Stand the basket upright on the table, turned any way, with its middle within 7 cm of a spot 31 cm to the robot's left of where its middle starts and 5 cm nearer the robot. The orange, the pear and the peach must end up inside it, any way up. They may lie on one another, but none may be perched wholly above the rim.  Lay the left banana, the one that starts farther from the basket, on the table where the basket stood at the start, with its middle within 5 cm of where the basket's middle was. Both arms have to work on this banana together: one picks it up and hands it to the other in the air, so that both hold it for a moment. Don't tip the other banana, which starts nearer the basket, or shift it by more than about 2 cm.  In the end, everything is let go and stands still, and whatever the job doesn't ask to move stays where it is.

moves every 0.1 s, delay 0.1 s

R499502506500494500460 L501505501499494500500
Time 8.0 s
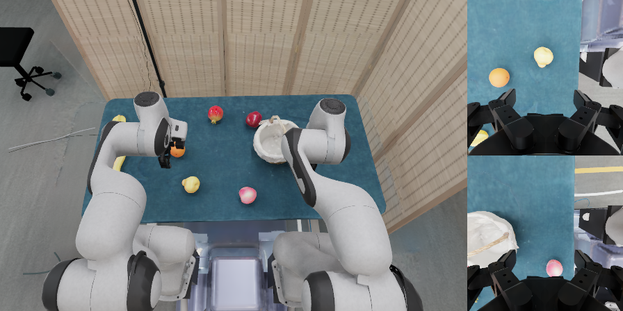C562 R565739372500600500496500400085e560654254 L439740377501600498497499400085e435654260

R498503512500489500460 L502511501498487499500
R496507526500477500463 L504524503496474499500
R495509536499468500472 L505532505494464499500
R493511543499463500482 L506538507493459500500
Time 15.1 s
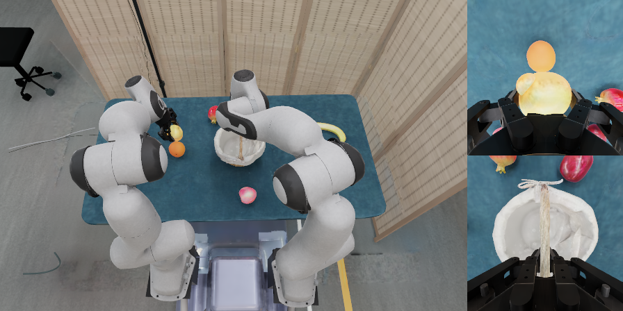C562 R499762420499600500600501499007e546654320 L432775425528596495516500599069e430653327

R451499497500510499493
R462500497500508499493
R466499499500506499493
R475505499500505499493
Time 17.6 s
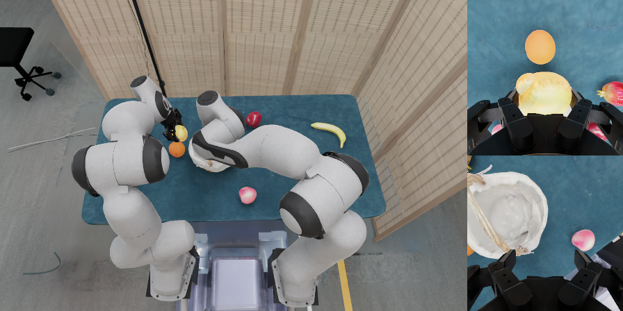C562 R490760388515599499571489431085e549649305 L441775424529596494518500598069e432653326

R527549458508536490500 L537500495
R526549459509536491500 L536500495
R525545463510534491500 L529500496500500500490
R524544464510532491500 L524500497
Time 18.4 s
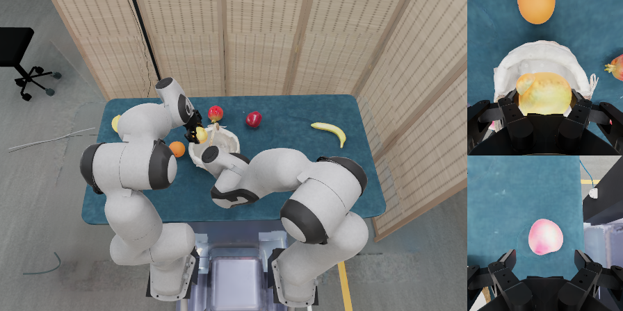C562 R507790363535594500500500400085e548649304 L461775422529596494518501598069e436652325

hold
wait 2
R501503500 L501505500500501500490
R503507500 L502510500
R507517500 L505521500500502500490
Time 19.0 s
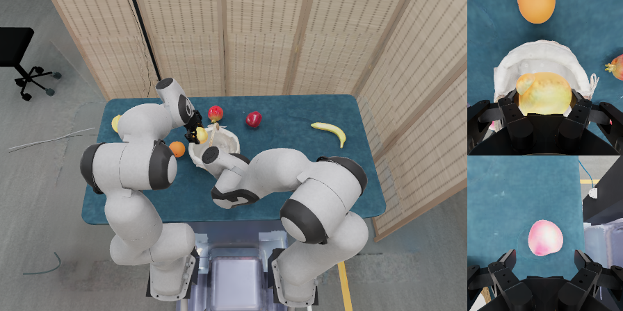C562 R507791363534594500500500400085e547649305 L461776422529596494519501598069e436653326

R511524500 L508528501
R513529500 L510534500
R512529500 L511535500501501500490
R510528501 L510533499
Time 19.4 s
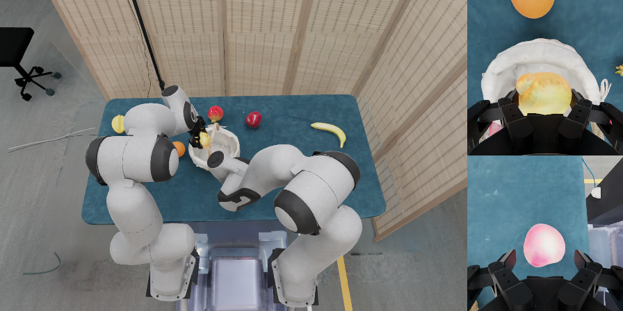C562 R512801363534594500500500400085e544651311 L464789421528596493521501598069e437656333

R509527501 L510530499
R507519501 L507521500
R504512501 L505514500
R501504501 L502505501
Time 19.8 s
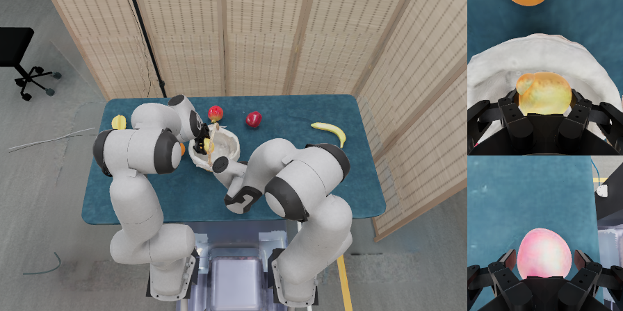C562 R515809363534594500500500400085e541654317 L467798421528596494521500598069e437659339

R501502500 L501502501
hold
hold
hold
R500501500500500500460 L501500501500501500516
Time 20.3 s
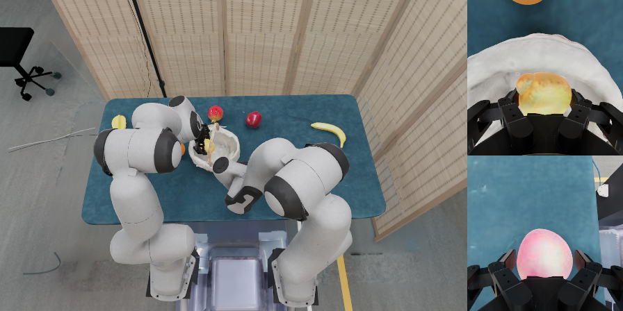C562 R515809363534594500500500400085e541654317 L467798421528596494521500598069e437660339

R500501500500500500460 L501500501500500500516
R497494501500500500460 L499495501500500500516
R495488501500500500460 L497491500500500500509
R490473509500501502460 L494478501
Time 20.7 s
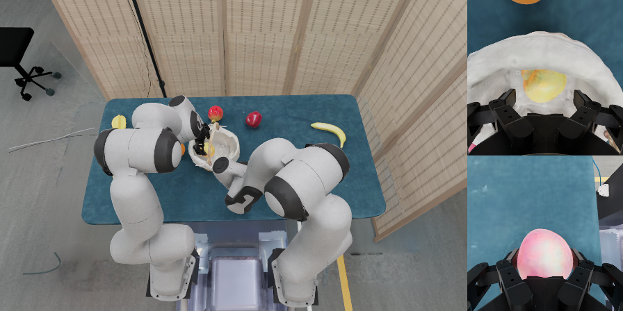C562 R514808364534594500500500400071e542653315 L467797422528596494521500598085e437659338

R485461517501501503460 L491470501
R482454533501502507460 L484466501500501501500
R481455543501504509490 L479469501500501503500
R481457550501504511490 L467483502501503506500
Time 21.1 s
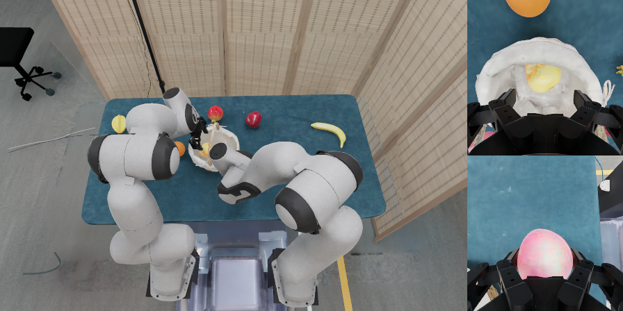C562 R507791376525597502496503400071e547650309 L461785422527596495522499598085e436655332

R481457551501504510490 L460493503502504509500
R478462551501505513490 L450506503503505511500
R478468554500506515490 L445510503504506513500
R478486557500507518490 L448512502504506513500
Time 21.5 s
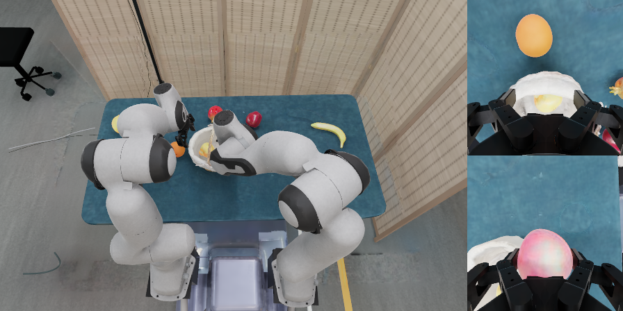C562 R498774398507600503488504401071e548651312 L442785423513599497529499596085e435654330

R476498557501507520490 L454511503503505512500
R479504542501505516490 L469508503502503508500
R486502527500503511490 L479505502501502505500
R491498509499501505490 L492501500
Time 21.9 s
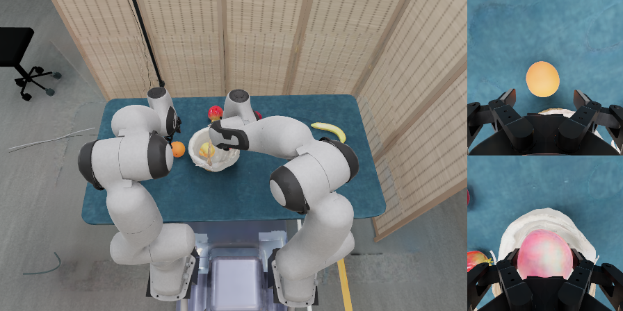C562 R490774416485599504479501402071e545654321 L428788424501600499533500594085e433655331

R496498503 L497500500
hold
hold
hold
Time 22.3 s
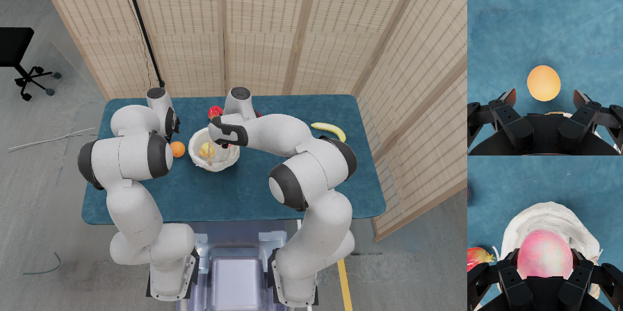C562 R489774416484599503479500402071e545655322 L427788424500600499534501594085e433655331

R497504499 L501503499
R496508499 L503507498
R494520500500502500490 L504517497
R493527501 L505524497
R492534501 L503530498
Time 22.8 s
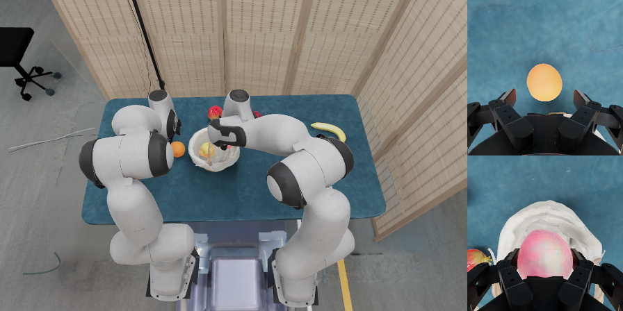C562 R488781416484599503477500403071e543657326 L429794423500600499534501594085e433657334

R491534502500501501490 L502531499
R493531503 L500529500
R493529503 L499527501
R495520502 L499518502
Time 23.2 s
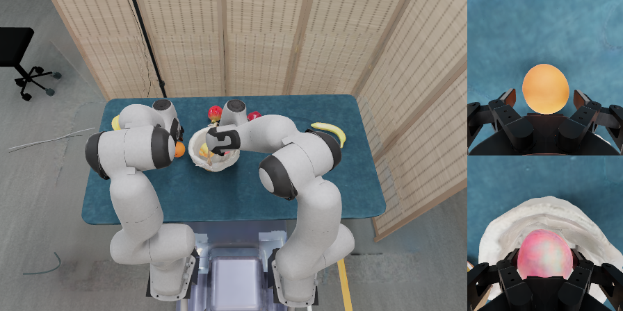C562 R485794417484599503476499403071e539662332 L430806422500600499534501594085e432661341

R496513501 L499511502
R498504501 L500503501
hold
hold
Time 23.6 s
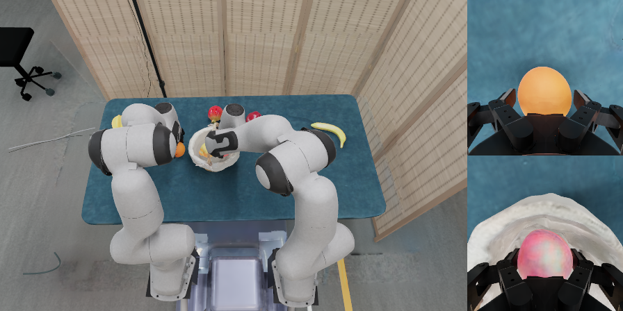C562 R484798417483599503476499403071e538664335 L430809423500600499534501594085e432663344

hold
hold
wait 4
R500499500501500500515 L500500500500500500460
R500499500501500500515 L500500500500500500460
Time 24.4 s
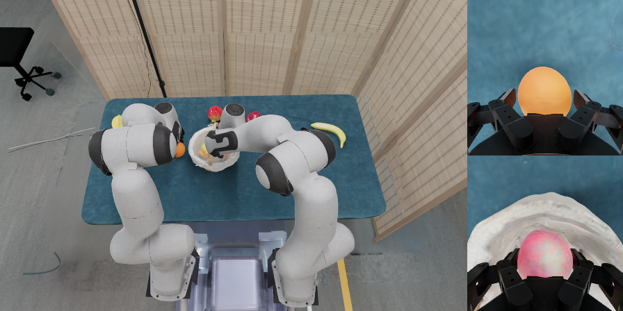C562 R484798417483598504476500403071e538664335 L429809423500600499534501594081e432663343

R502492499500500500515 L500492500500500500460
R504485498500500499509 L500485500500500500460
R508466499 L502463500499499498460
R510455497 L504446501499498496460
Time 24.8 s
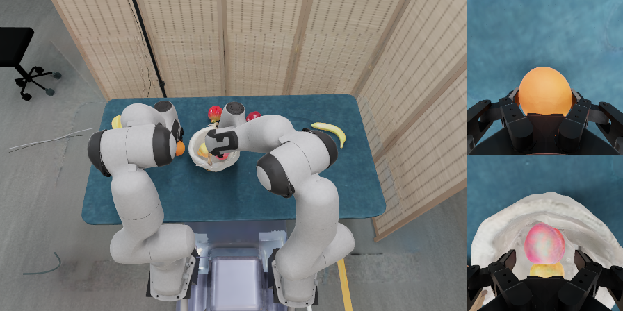C562 R485792417483599504477500403085e540661331 L429803423500600500533500594067e433660339

R519446500500501502500 L510430503498498492460
R528445503500501503500 L513428504497497490490
R539446509501500505500 L527446501495497489490
R542445510501500506500 L539463497495497489490
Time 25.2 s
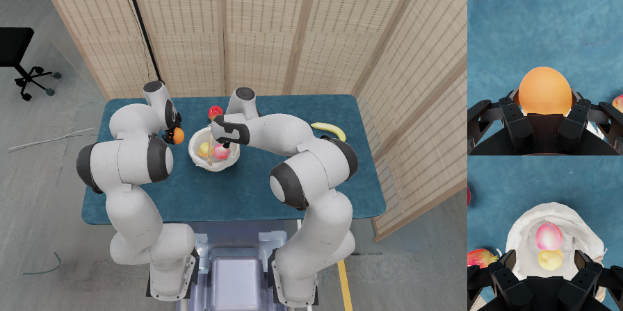C562 R495769420479598505476500403085e548654320 L434775425512599497529499596067e434653327

R540446510502501507500 L558491490496497489490
R539448510501501506500 L566503487497496489490
R527463507501500504500 L552507487498497492490
R518476505 L534504493499498495490
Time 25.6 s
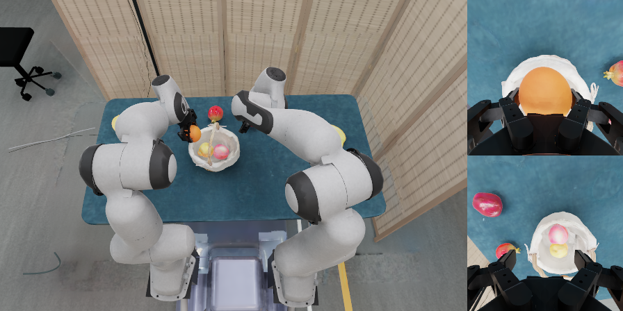C562 R511748424471595508474500403085e555649311 L459774421526596493525500597067e437652324

R506493501 L511501499
R501498500 L504500500
hold
hold
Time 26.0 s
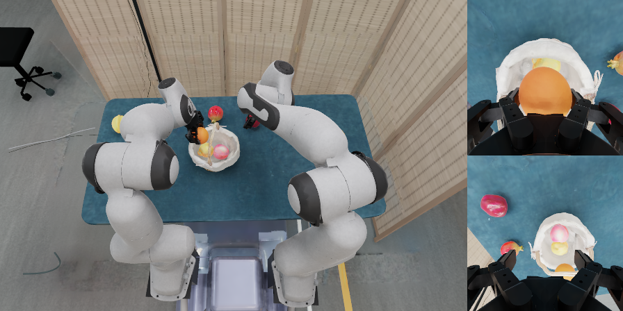C562 R512746425471595508475500403085e556649310 L462775422527596493523500597067e438652325

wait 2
L504502502500499499490
L507504504500498499490
L512514508500496500490
L515521509500495500490
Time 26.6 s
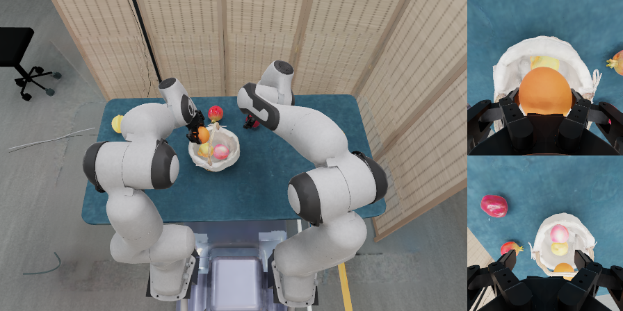C562 R512746425471595508475500403085e556649310 L464777423528596494520501598067e438653327

L515528506500496500490
L512529503
L507521501
L505514500
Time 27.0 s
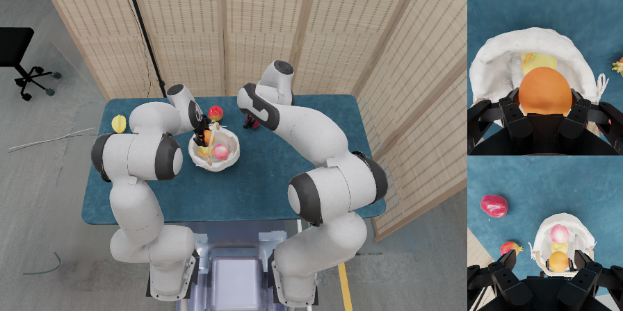C562 R512746425471595508475500403085e556649310 L468788424528596494517501599067e439656334

L502504500
hold
hold
hold
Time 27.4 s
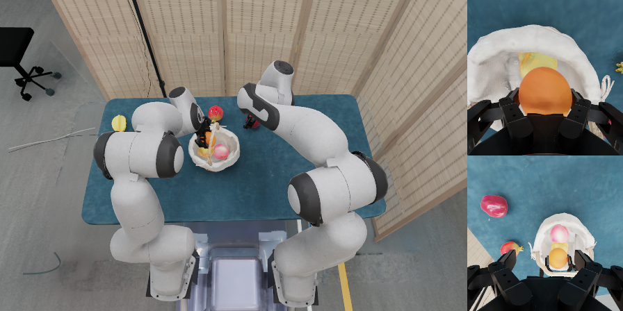C562 R512746425471595508475500403085e556649310 L469789424529596494517501599067e439657335

L500500500500500500518
L500499500500500500518
L498492500500500500518
L496485501500500500511
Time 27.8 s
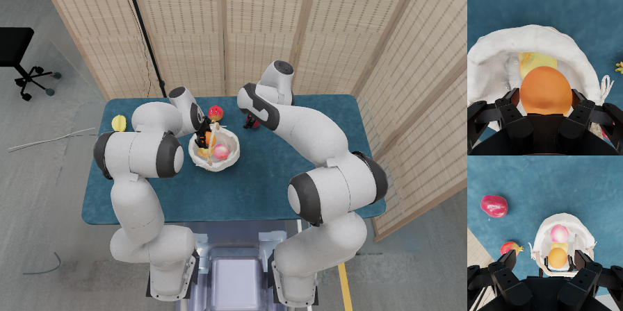C562 R512746425471595508475500403085e556649310 L469789425529596495517500599084e439656334

L487472501500502500500
L480465501500504501500
L461475500500512502500
L448490498501519503500
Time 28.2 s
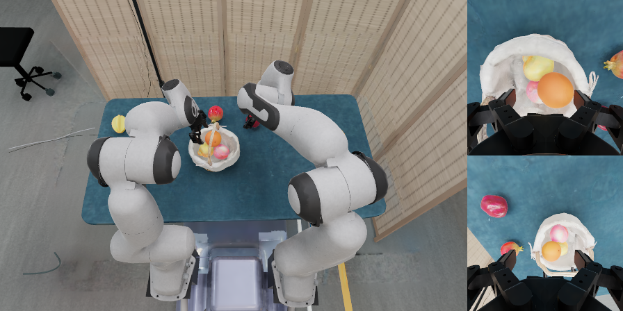C562 R512746425471595508475500403085e556649310 L461776425527596494525499597085e437654330

L434509498500525504500
L429514499500529504500
L429514499499530504500
L428514500499530503500
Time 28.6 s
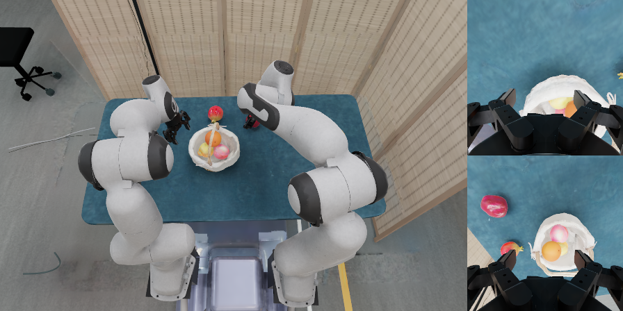C562 R512746425471595508475500403085e556649310 L432780423518597485561500579085e431656332

L429514498498530502500
L429513499497530501500
L429513499496530501500
L428513499495530500500
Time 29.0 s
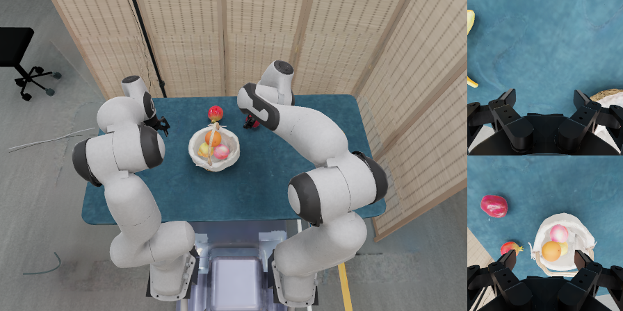C562 R512746425471595508475500403085e556649310 L403786421508597477590503544085e424660339

L429514499494529499500
L428514500494529499500
L431513500494528499500
L435511499493527498500
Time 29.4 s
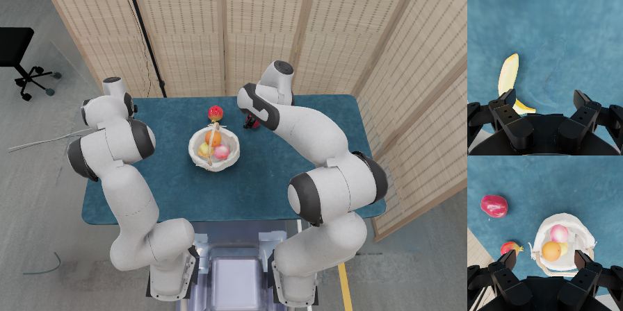C562 R512746425471595508475500403085e556649310 L374792420498595468600503502085e416668346

L452508499494519498500
L467506500496512499500
L488502501498506500500
L497499500
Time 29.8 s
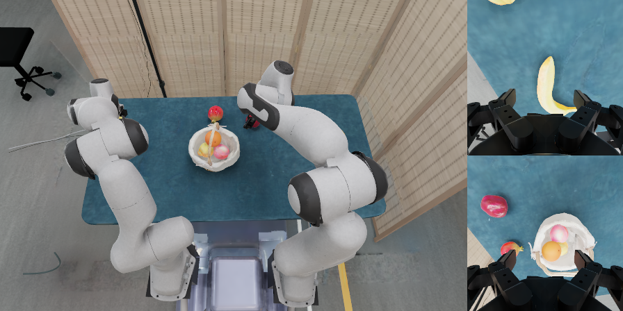C562 R512746425471595508475500403085e556649310 L359795419494593464598500481085e410674350

hold
hold
hold
L499504498499500501477
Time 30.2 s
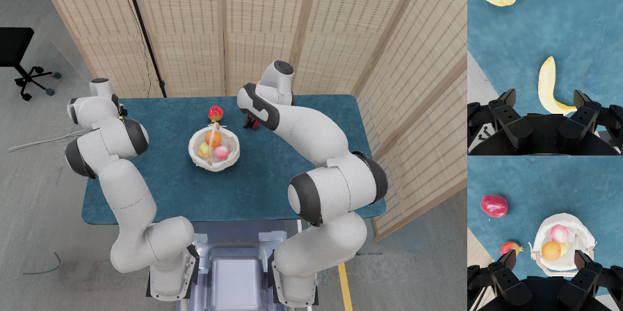C562 R512746425471595508475500403085e556649310 L359794419493593464598500481085e410674350

L500507497499501501477
L501517494500503500481
L502523493501504500491
L500529490
